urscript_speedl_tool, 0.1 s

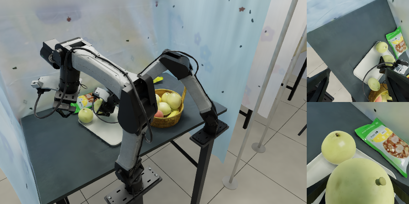R -282 644 865, -76 60 25, 14 -23 96, 76. L -309 425 597, -35 91 24, -6 -27 96, 98. Camera 719, 0 58 82, 100 1 0

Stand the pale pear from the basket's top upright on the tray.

speedl(in_tool([-0.045, -0.012, 0.024, 0.00, -0.06, -0.03]), a=5) # right
rq_move(84) # right
speedl(in_tool([0.000, 0.000, 0.000, 0.00, 0.00, 0.00]), a=5) # left
rq_move(1) # left
